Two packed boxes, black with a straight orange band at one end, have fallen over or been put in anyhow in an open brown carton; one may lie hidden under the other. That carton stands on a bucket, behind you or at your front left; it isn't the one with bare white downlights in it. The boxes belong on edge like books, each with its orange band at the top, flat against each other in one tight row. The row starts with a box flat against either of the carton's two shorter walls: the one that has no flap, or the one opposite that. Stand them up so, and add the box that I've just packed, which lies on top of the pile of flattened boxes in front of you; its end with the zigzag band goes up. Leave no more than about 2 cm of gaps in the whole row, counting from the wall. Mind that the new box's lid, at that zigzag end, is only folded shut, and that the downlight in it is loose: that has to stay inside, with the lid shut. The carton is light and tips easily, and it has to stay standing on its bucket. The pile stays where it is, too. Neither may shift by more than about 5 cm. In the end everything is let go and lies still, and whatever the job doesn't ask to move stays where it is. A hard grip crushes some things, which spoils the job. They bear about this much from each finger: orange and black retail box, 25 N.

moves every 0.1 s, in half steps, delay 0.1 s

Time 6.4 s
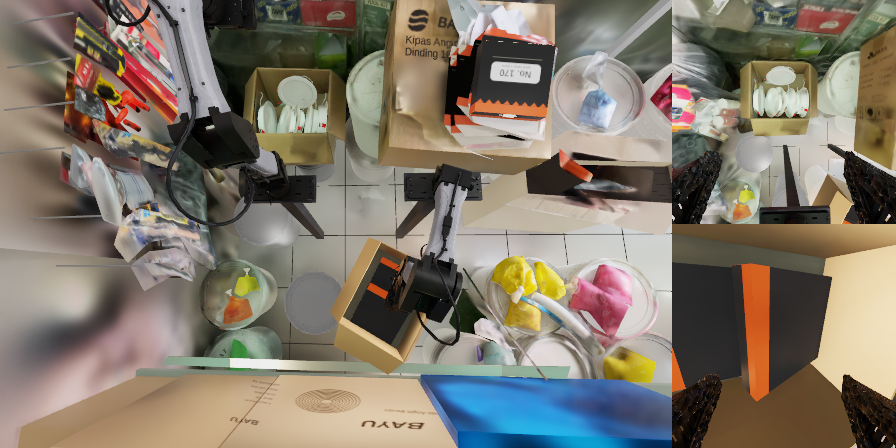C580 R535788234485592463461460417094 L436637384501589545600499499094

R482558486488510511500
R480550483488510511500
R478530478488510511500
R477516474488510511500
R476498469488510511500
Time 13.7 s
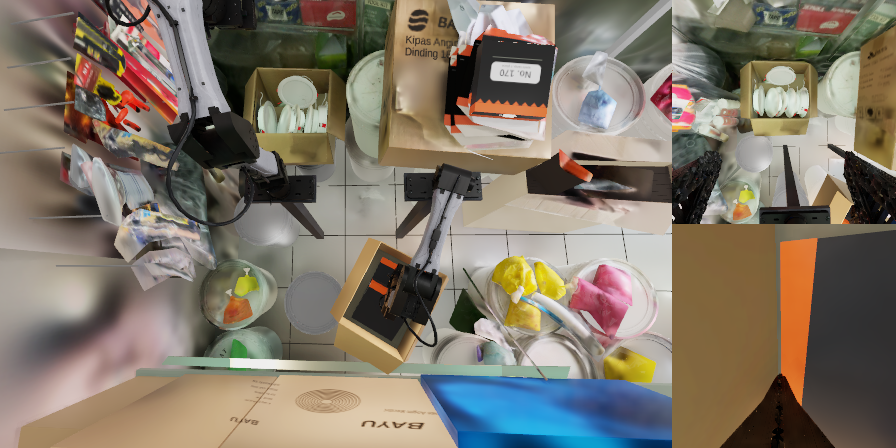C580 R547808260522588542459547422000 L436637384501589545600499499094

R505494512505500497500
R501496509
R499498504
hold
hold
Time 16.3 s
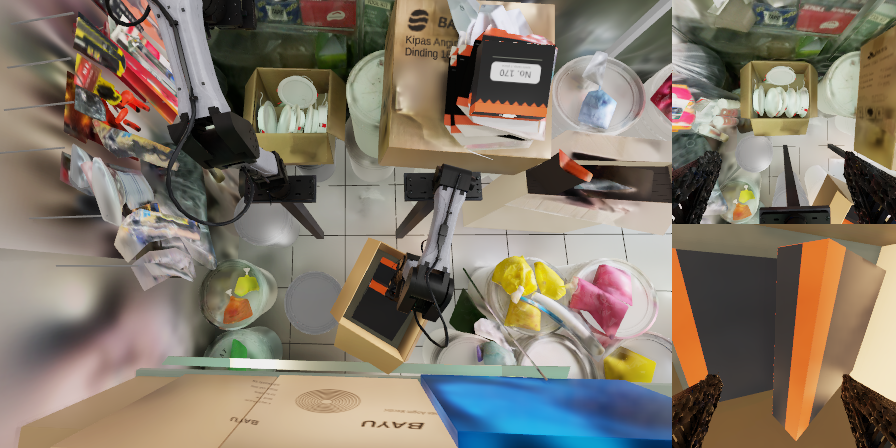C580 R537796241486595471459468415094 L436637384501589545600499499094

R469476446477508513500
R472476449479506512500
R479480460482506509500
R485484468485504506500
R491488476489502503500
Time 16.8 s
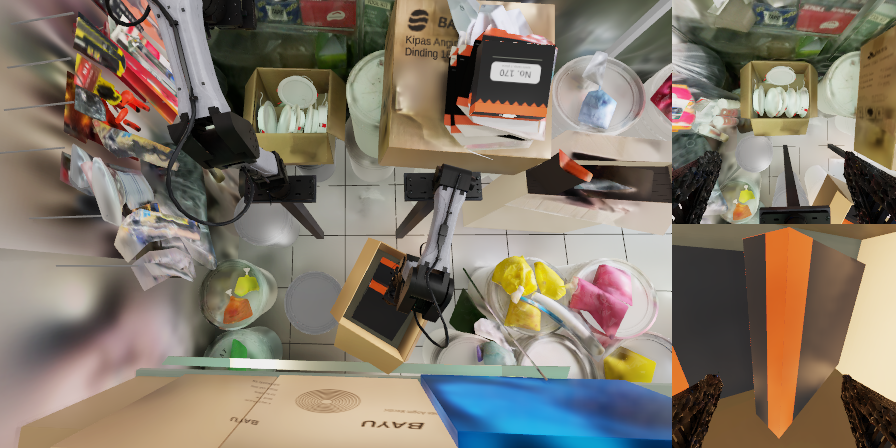C580 R534795236480591464458459419094 L436637384501589545600499499094

R495490484493500502500
R499494491
R499496496
hold
hold
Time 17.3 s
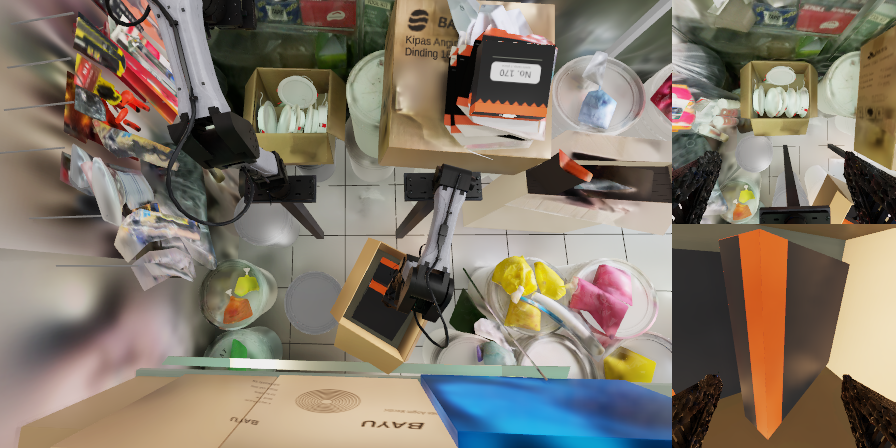C580 R533794235480590462459457420094 L436637384501589545600499499094

hold
R499502497
R499506496
R497516491497500501500
R496528492
R496542499
R499554510
R498552514
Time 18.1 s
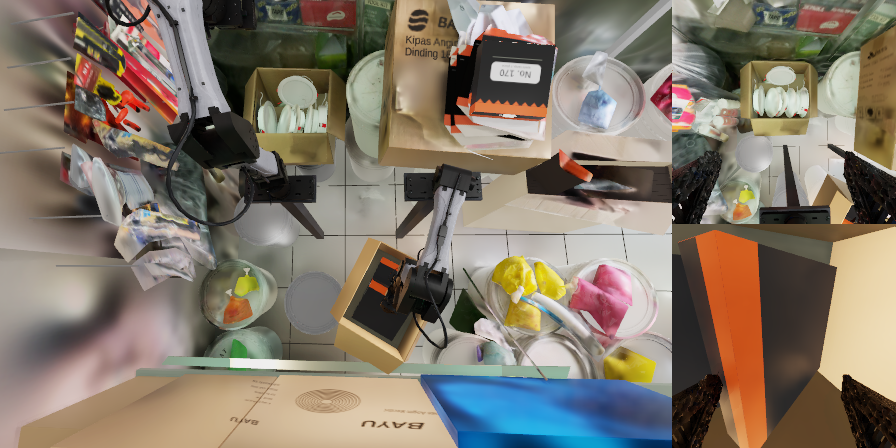C580 R532797229479588458459453422094 L436637384501589545600499499094

R498546514506498500500
R495532509507498498500
R494520506509498499500
R491502501509498499500
R490490497507498498500
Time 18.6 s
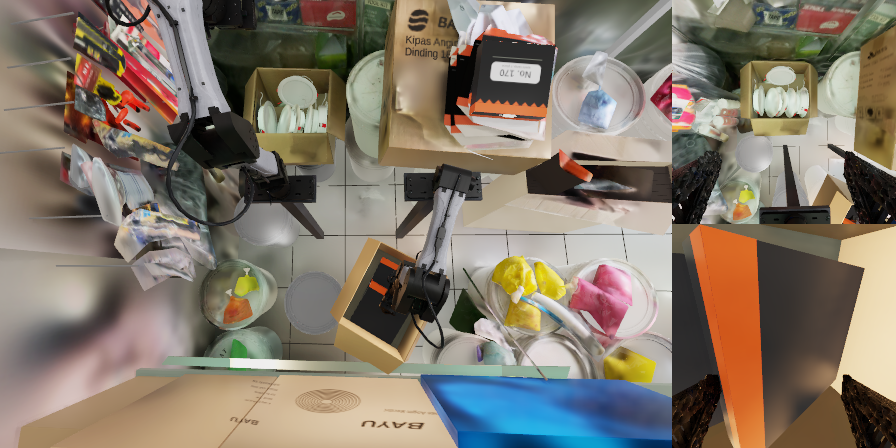C580 R531801228479589459459454421094 L436637384501589545600499499094

R487472487506498500500
R480456477
R476444469
R474442470502498501500
R470440463499498502500
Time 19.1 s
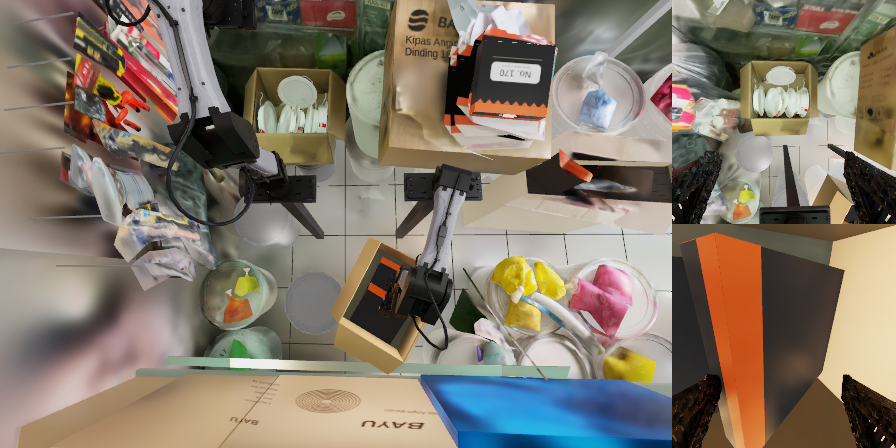C580 R530796225479590461459456420094 L436637384501589545600499499094

R468438456
R464438448494496504500
R460438441492496506500
R456438429487496506500
R452434415483498507500
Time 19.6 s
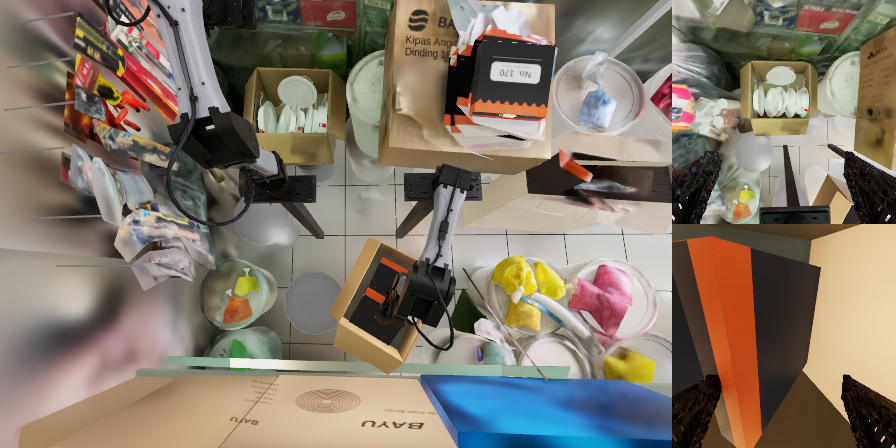C580 R527789221479591463459458419094 L436637384501589545600499499094

R447434405480498510500
R441432397475498511500
R436430387473498512500
R431424375468498515500
R428420365463498515500
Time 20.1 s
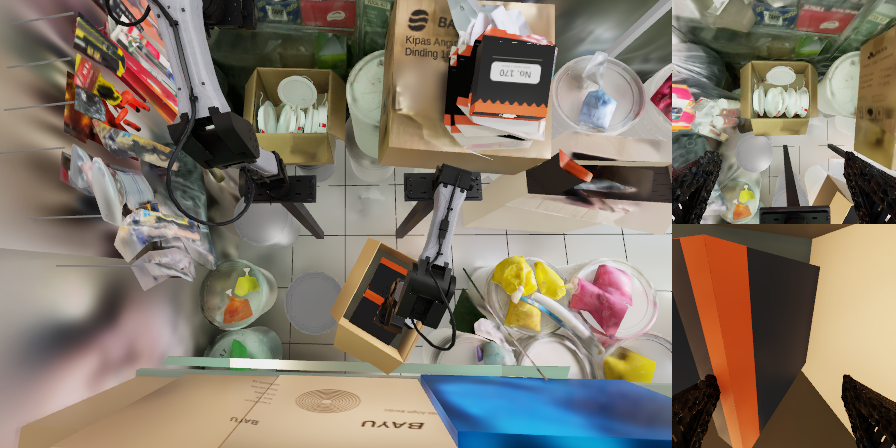C580 R526789219482593469458464417094 L436637384501589545600499499094

R422416357458498518500
R419412349454498519500
R418410345451498520500
R422408346449498521500
R422406340445498522500
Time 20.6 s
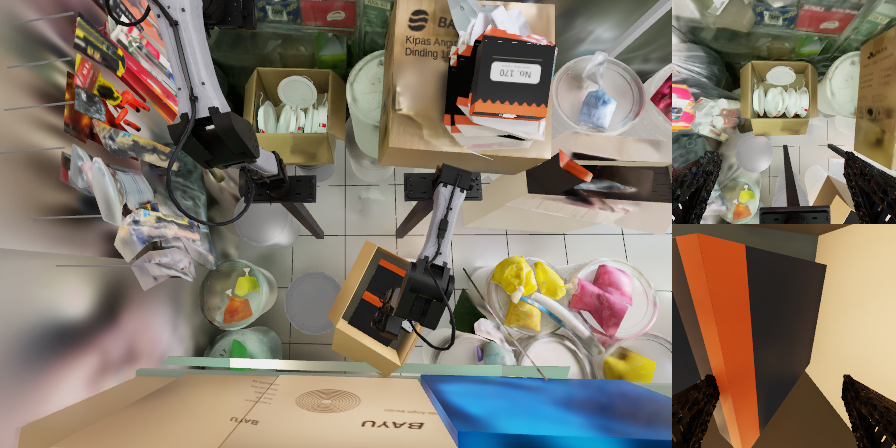C580 R524789218483595474458469415095 L436637384501589545600499499094

R424404341440498523500
R424404341440498523500
R425404341438500524500
R424404341439500524500
R423404342438500524500
R425404341438498524500
R425404341438498524500
R425404343438498524500
R425404343438500524500
R425404343438500524500
R425404343438500524500
R425404341438498524500
R425404341438498524500
R500500500500500500500
hold
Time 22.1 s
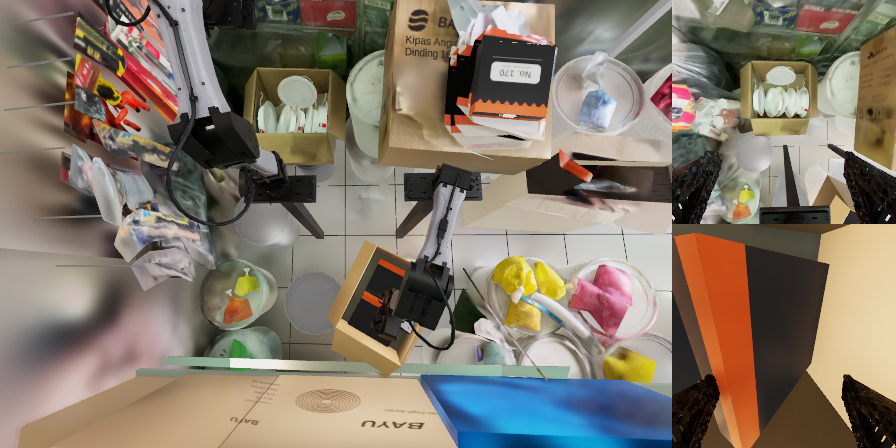C580 R524789218484595475458471414095 L436637384501589545600499499094

R497498495
R487494487494500504500
R483492480492500506500
R483492480492500506500
R489496490497500501500
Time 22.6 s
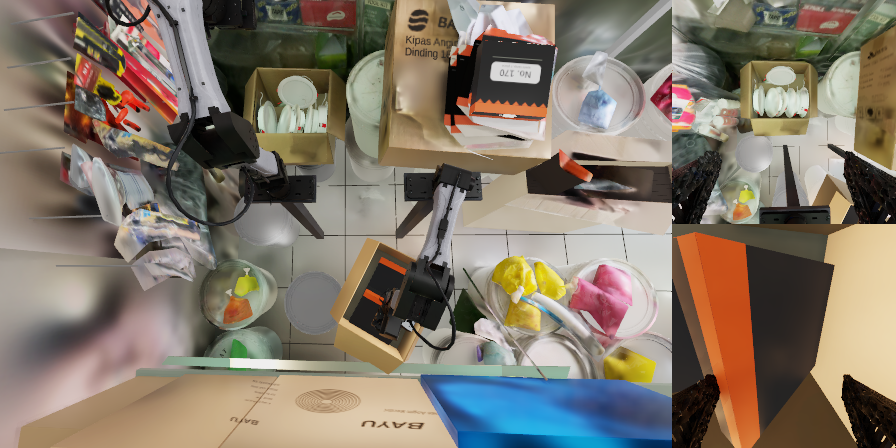C580 R526790219485596478457474413095 L436637384501589545600499499094

R494500498503500497500
R497502503511500491494
R499502510519500485494
R497496510525500483488
R495488509527502481491
R487478494522502484483
R481470481517500487487
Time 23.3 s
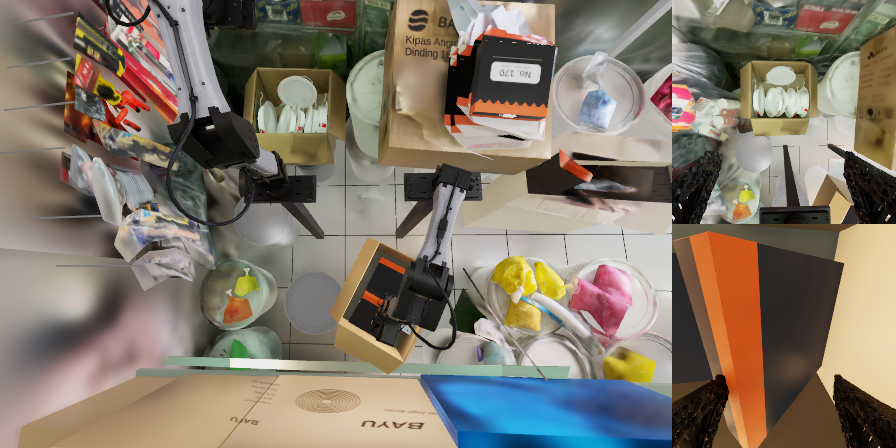C580 R525788219491599490455487412075 L436637384501589545600499499094

R474462458504500493479
R464456436492500499485
R457452419477498505479
R447448397465498510486
R440446386458498514481
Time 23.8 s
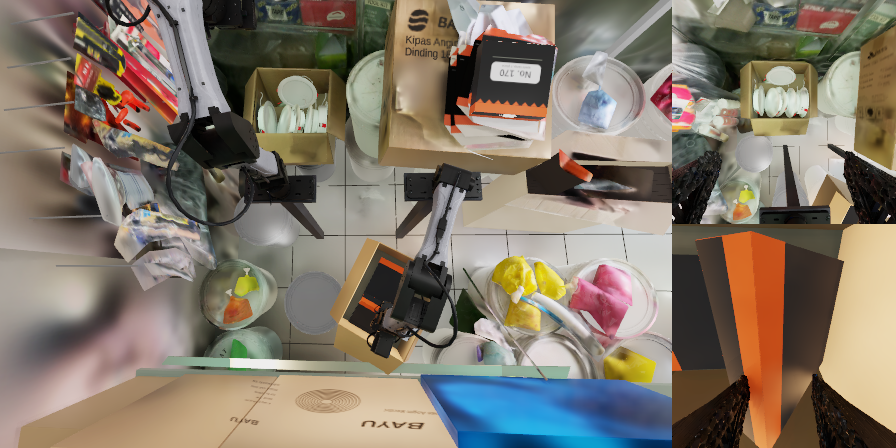C580 R524785218495600498454496411040 L436637384501589545600499499094

R433440369450498517488
R429434363448498519487
R427432361447498521492
R433422369450498519493
R440416382452500518500
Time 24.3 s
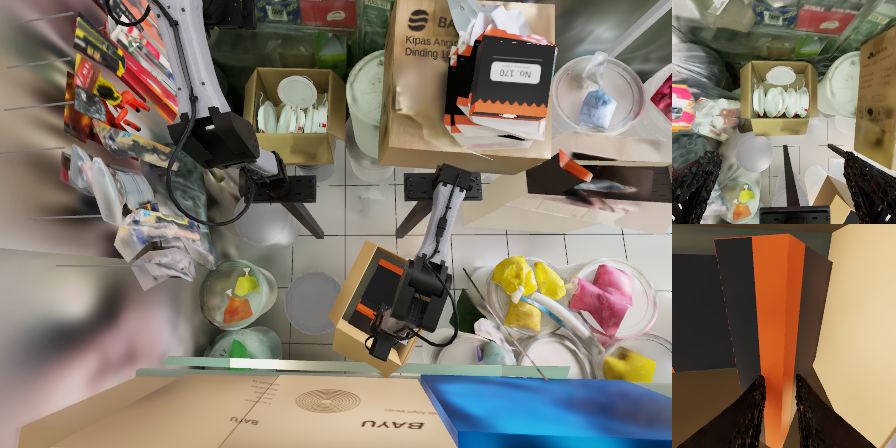C580 R520780210491599490455487412024 L436637384501589545600499499094

R460414428467500512500
R494416492489498503500
R516424535503498497500
R525434552509498492500
R524454548509498492500
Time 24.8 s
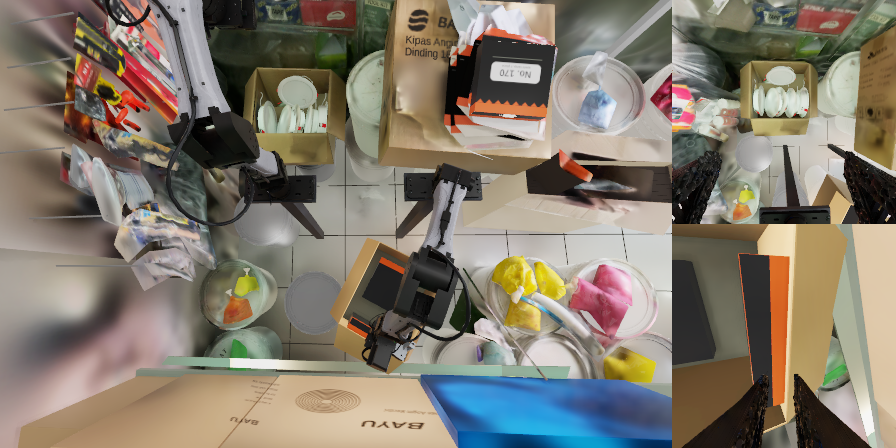C580 R516765203485595474456470415022 L436637384501589545600499499094

R524468543509498492500
R519484533508498494500
R517490526508498494500
R513492519506498494500
R509490518506498494500
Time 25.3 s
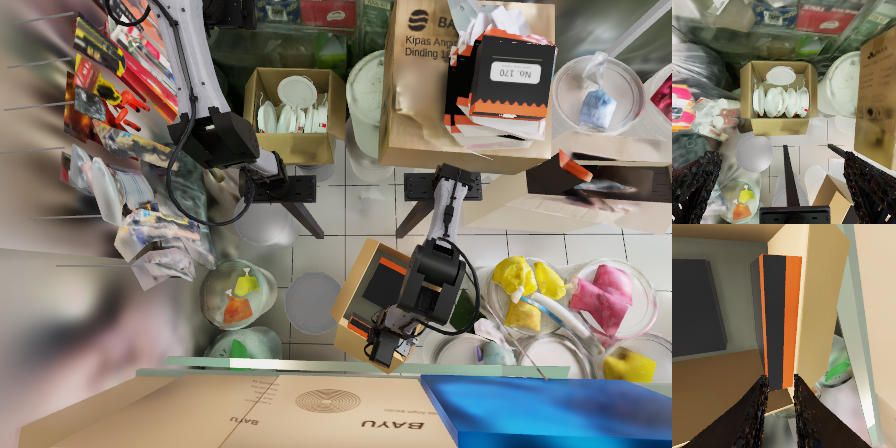C580 R518763206485596476456472415022 L436637384501589545600499499094

R509490518506498494500
R512490516506498494500
R512492514506498496500
R512498514506498496500
R510504516506498496500
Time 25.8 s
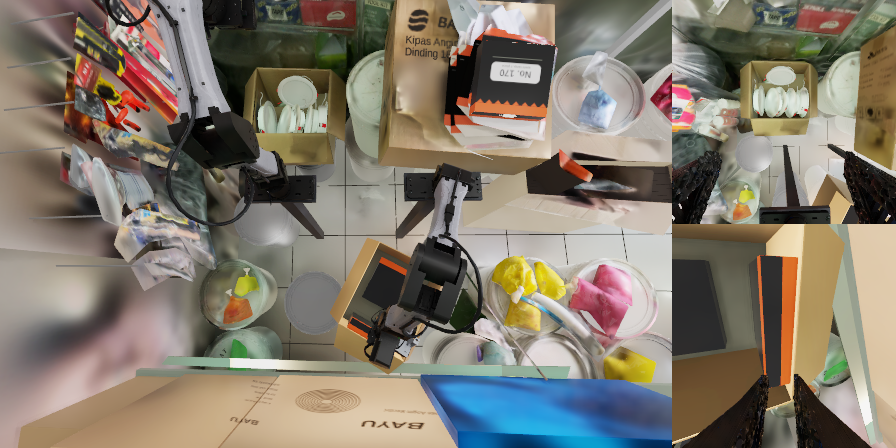C580 R518761206485596476456471415022 L436637384501589545600499499094

R508506513506498496500
R506504506
R506502502
hold
hold
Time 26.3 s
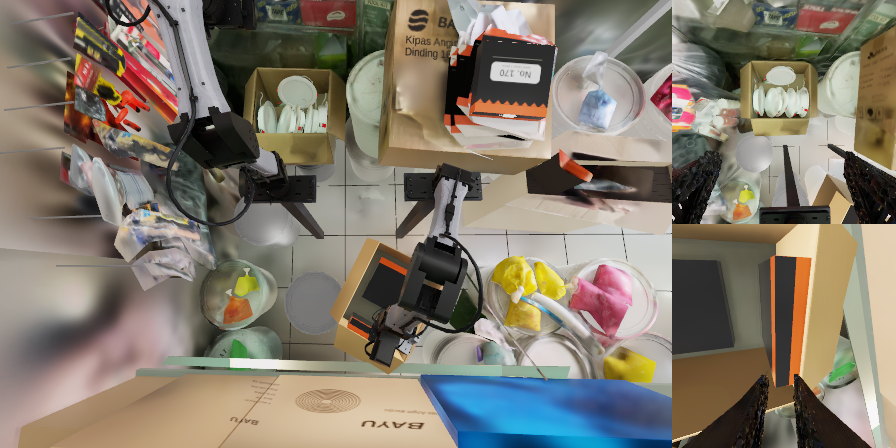C580 R519762208487597478456475414022 L436637384501589545600499499094

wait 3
R510506516506500496500
R518512535513500492500
R538526571526502485491
R555536604536502480491
R571546630543502476490
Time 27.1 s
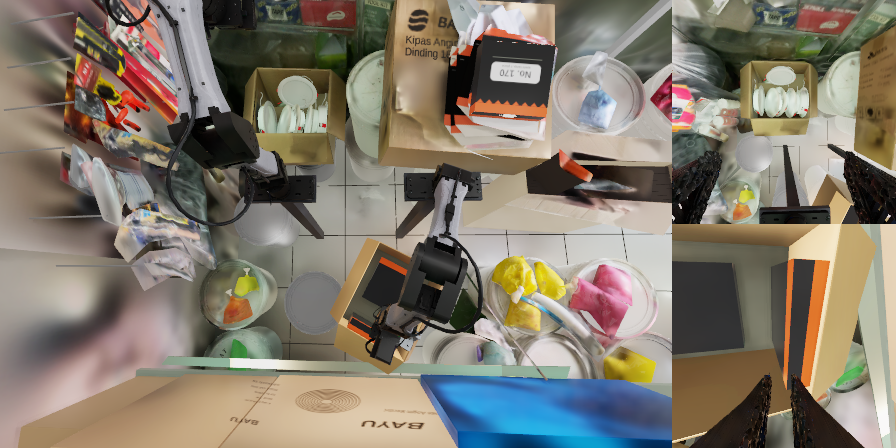C580 R524765218494599489455487412012 L436637384501589545600499499094

R578550643549502474494
R579564639549502474500
R579578637549502474500
R583608640551502472495
R585628654557504472495
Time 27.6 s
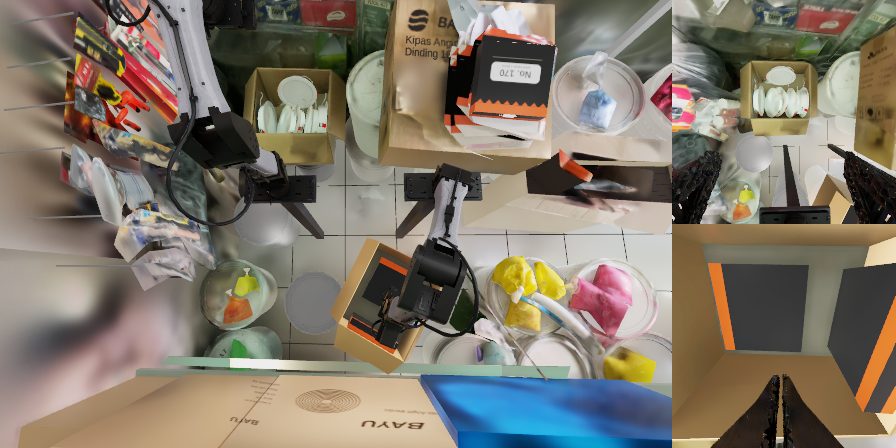C580 R533773235506599509456511411000 L436637384501589545600499499094

R578630647557504472500
R568620627552504477500
R556608605545504479500
R552602599542504482500
R546588586537502485500
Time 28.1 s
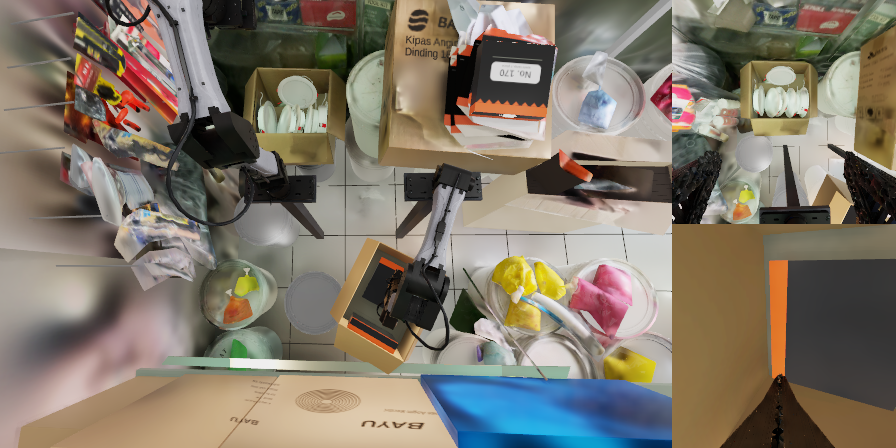C580 R543796252518593532459537417000 L436637384501589545600499499094

R541576581533502488500
R533556566526502492500
R528544555521502494500
R526526555519502494500
R524518554519502494500
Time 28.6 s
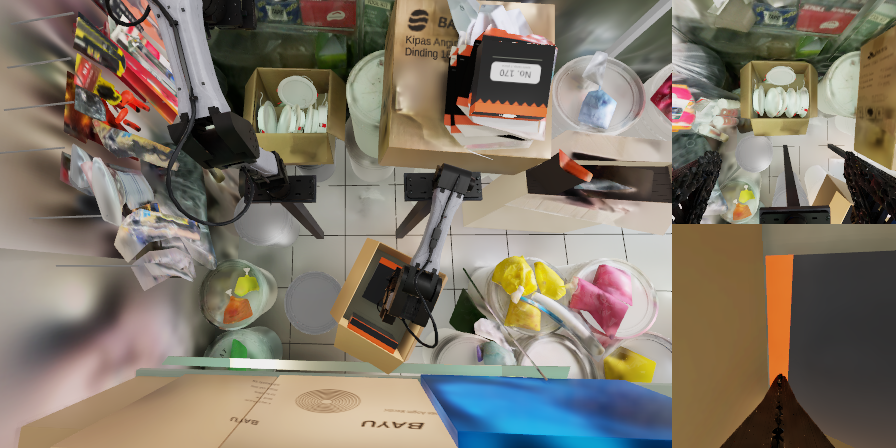C580 R544806255520591536460541418000 L436637384501589545600499499094

R525512559521502494500
R525512559521502494500
R526512561521502494500
R526512561521502494500
R524510556518502495500
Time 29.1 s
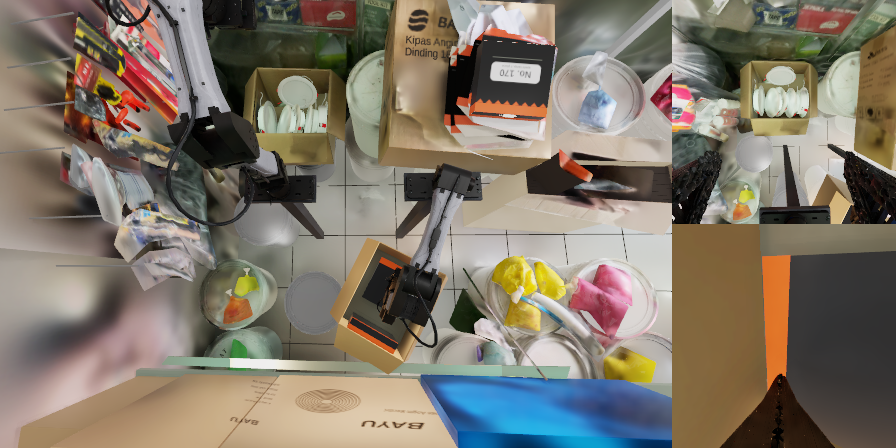C580 R546807257522590539460544420000 L436637384501589545600499499094

R515504537513502498500
R506498513506502500500
hold
R497498495
R497500495
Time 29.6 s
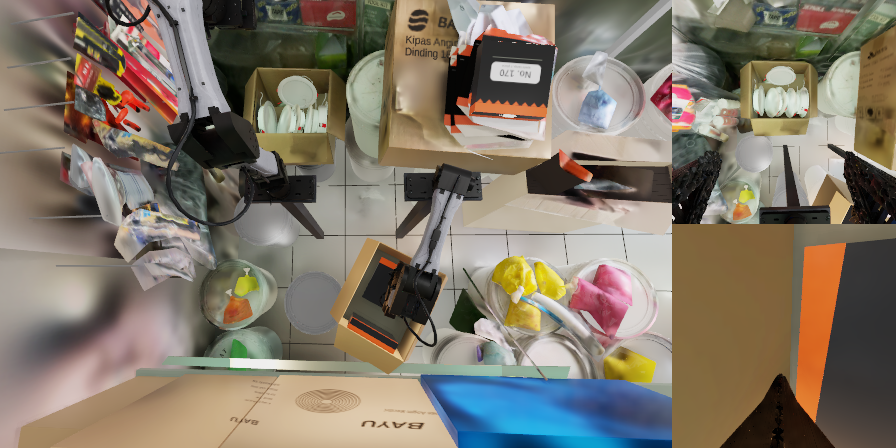C580 R548808263523587544460550423000 L436637384501589545600499499094

R497500495
R499500497
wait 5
R499504497
R499508497497500501500
R500518500
R502528507
R505538512
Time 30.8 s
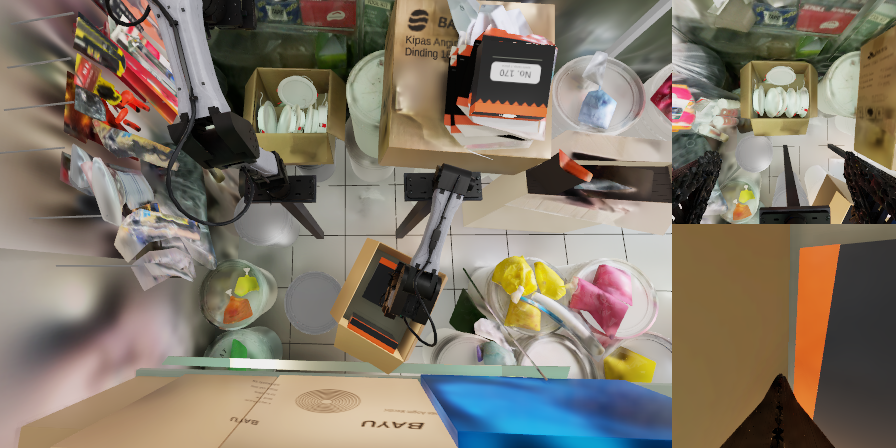C580 R548809262523587544460550423000 L436637384501589545600499499094

R506544519
R503546509
R499544496493500502500
R491542476484500505500
R486538464476500509500
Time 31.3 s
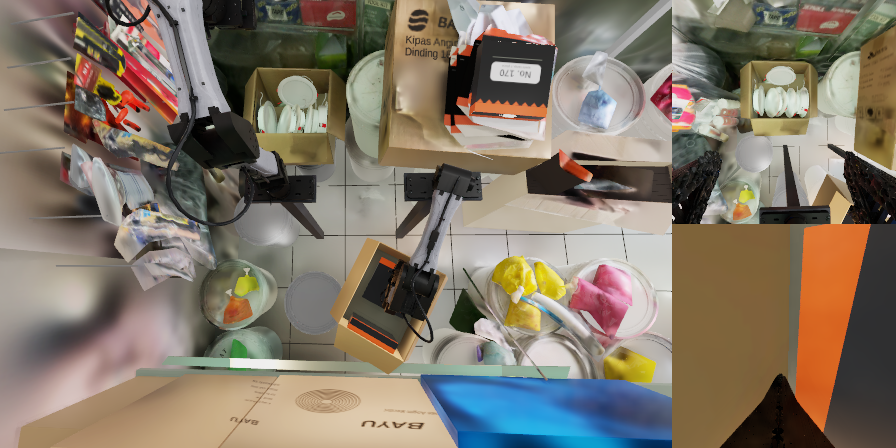C580 R549815264523587544460550423000 L436637384501589545600499499094

R479534449468500515500
R473534434458500518500
R463530419450500524500
R457526400442500530500
R449522391437500532500
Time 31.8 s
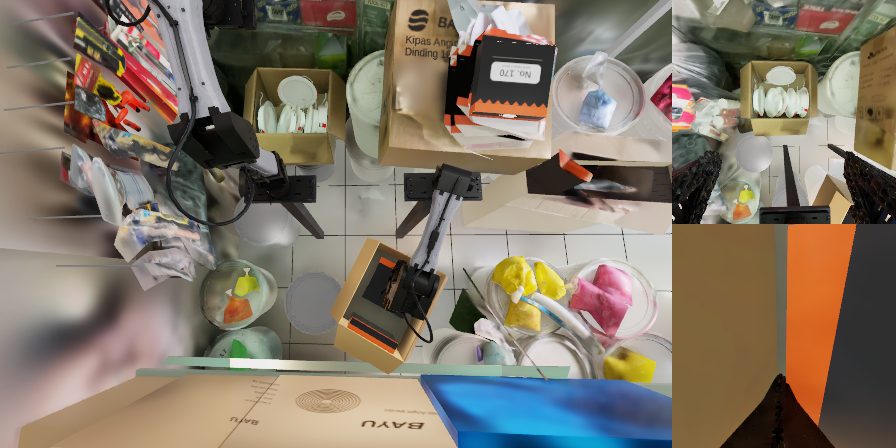C580 R549817264520591537458542419000 L436637384501589545600499499094

R444518381434500533500
R438514373434500535500
R435512363431500537500
R433512363431500537500
R432510360433502537500
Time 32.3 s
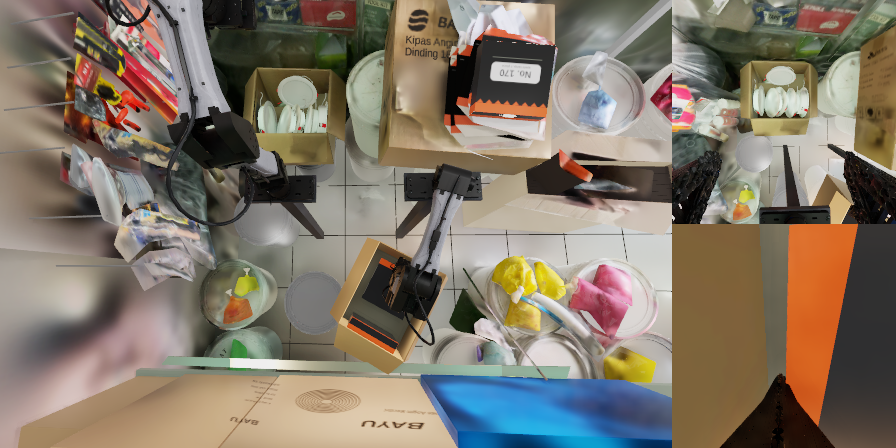C580 R548818262515596524456528415000 L436637384501589545600499499094

R431508362436502536500
R431506362438502535500
R429504357436502534500
R426502352436502536500
R425492343426504539514
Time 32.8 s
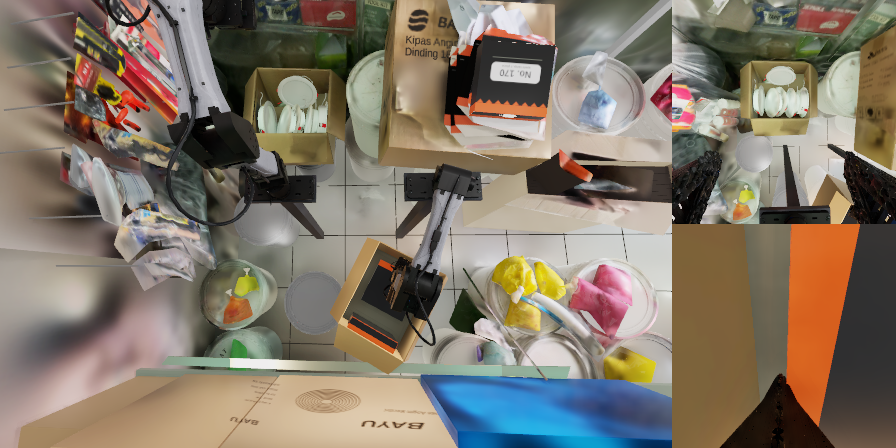C580 R547819261511598519456522413000 L436637384501589545600499499094

R424480334417504542506
R427466342412504545506
R434450354412506545500
R445442377426506539516
R456438402443504532514
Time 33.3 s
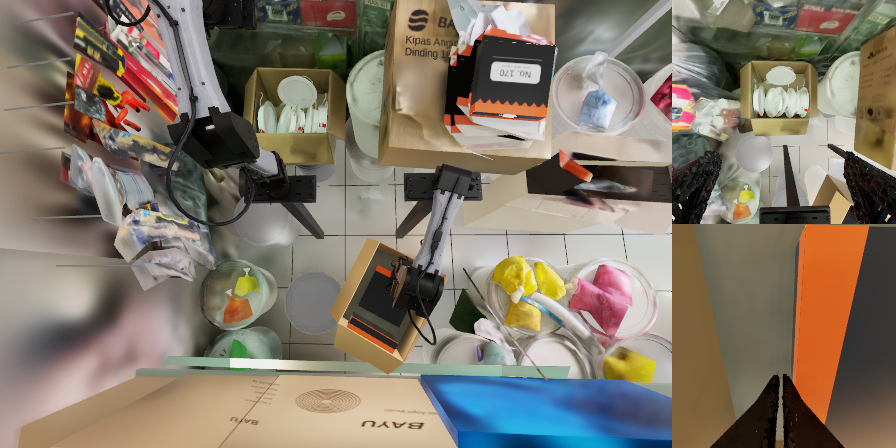C580 R544817254497600491455490411016 L436637384501589545600499499094

R458440409456502526524
R461446414465502522518
R459448411468502521527
R458448409466502520518
R459448411469504519526
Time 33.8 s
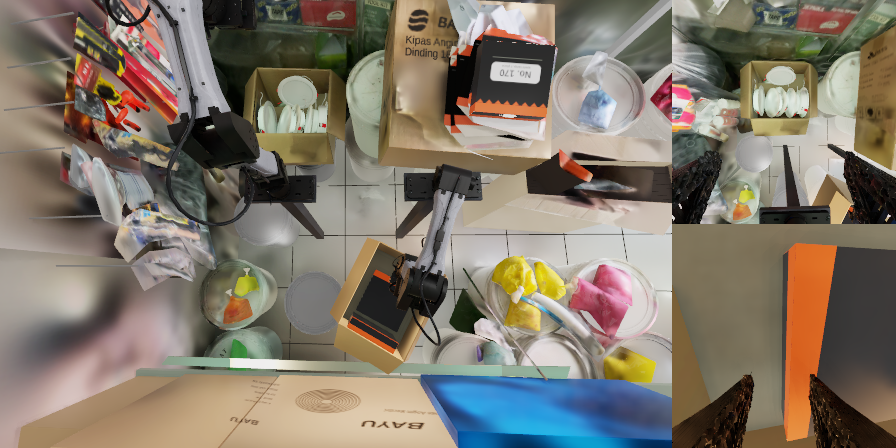C580 R542813249493598482456480413054 L436637384501589545600499499094

R460450416469504519518
R461452420470504520522
R461452424471504518513
R467456433475504517511
R468460437476504515505
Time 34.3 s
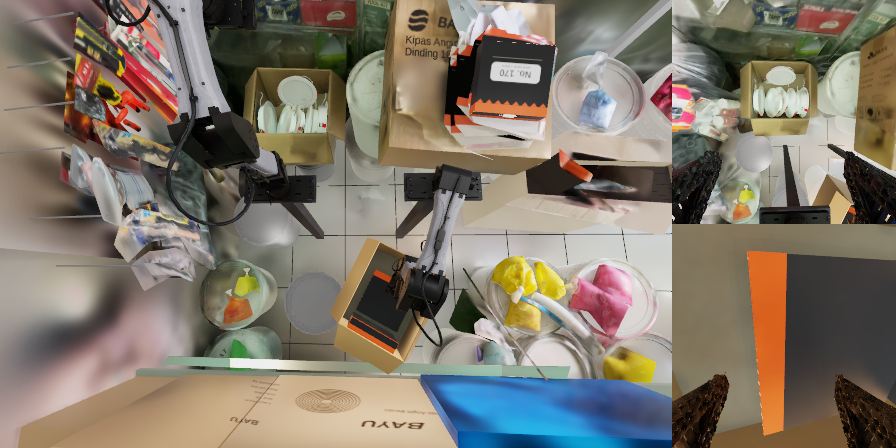C580 R540811245489597476456474414086 L436637384501589545600499499094

R470462442479502514500
R470464444479504514500
R470464444479504514500
R470464444479504514500
R473468447479502512500
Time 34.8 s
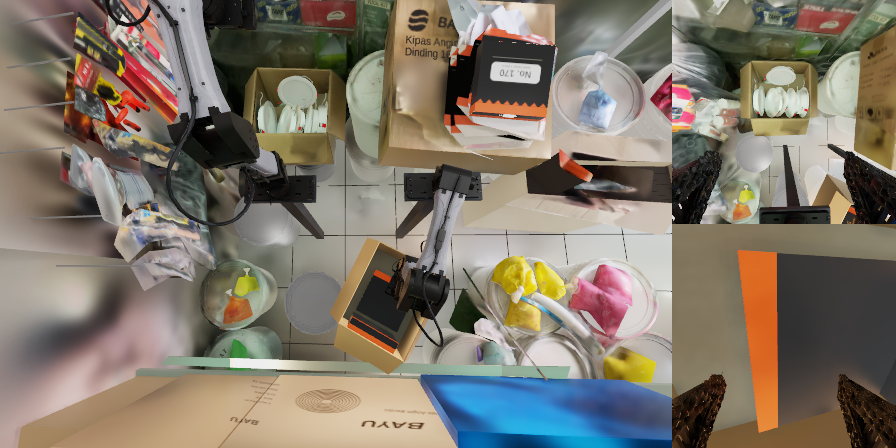C580 R539809243487596474457471415088 L436637384501589545600499499094

R480476458485502508500
R488488477490502505500
R494496492
hold
hold
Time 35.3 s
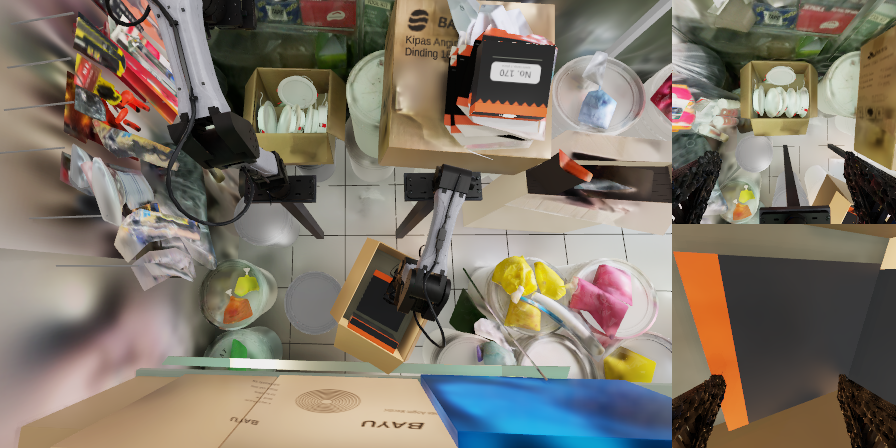C580 R536806237483593467457463418088 L436637384501589545600499499094

R503502505
R503502505
R503504505
R501502503
R501502503
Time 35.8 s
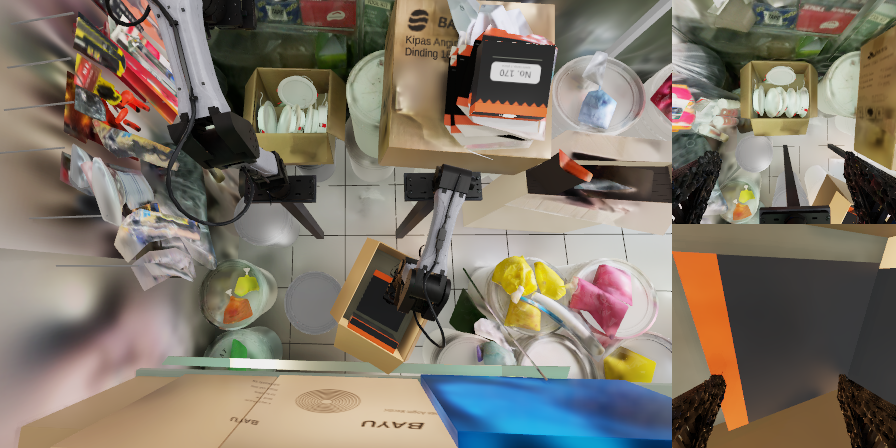C580 R536806237483593467457463418088 L436637384501589545600499499094

R501502503
R501502503
R501502503
R504506508503500497500
R506510513505500497500
R512516523510500495500
R515524532513500494500
R519534540515500492500
R521542545515498492500
R519550538513498494500
R516554535512498495500
R510550520507498498500
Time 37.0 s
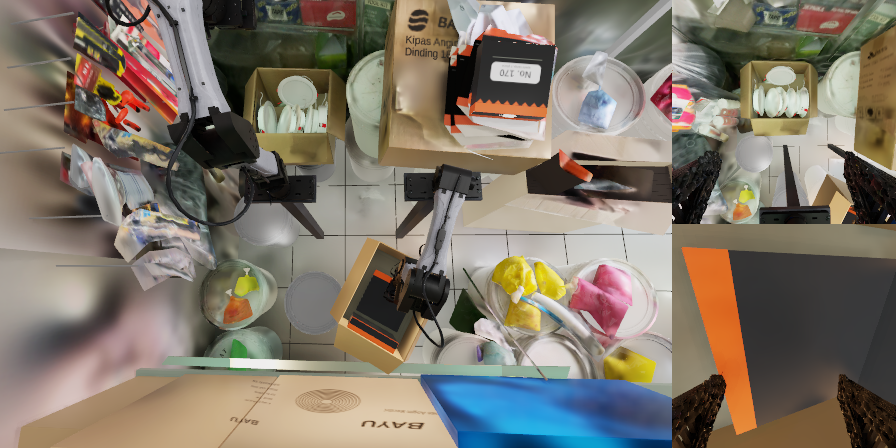C580 R537811239483594470456466417088 L436637384501589545600499499094

R506544508503498499500
R502534501497498501500
R497532495495498503500
R492526485494498504500
R488526473492498504500
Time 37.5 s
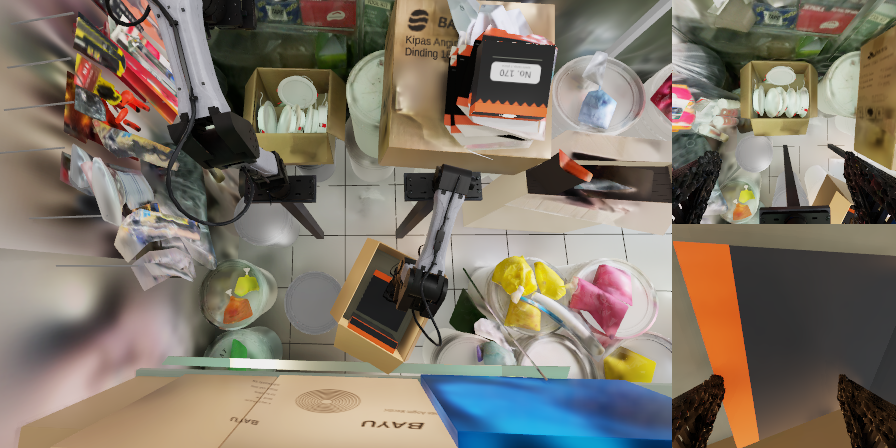C580 R537813239483594470456466417088 L436637384501589545600499499094

R484526465490498505500
R480524458487498506500
R479524453487496506500
R480522451485496506500
R480522451485496506500
